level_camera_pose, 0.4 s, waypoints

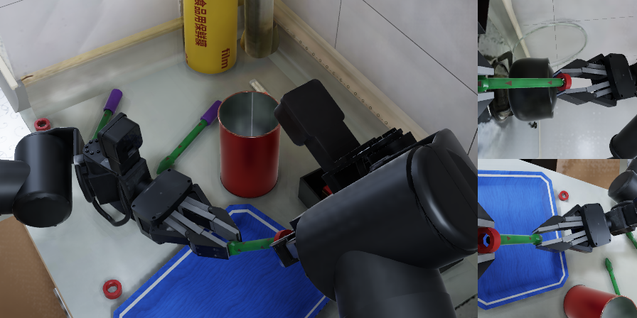R 59 628 417, -40 86 31, 75 11 65, 24. L -18 718 484, 79 -9 -60, -60 6 -80, 17. Camera 829, 0 76 65, 100 0 0
R515657354460586531575511565024 L496679371579491440440506420017

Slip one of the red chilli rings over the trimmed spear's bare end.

R513659355461587531575511565000 L496679371579492439440507420000
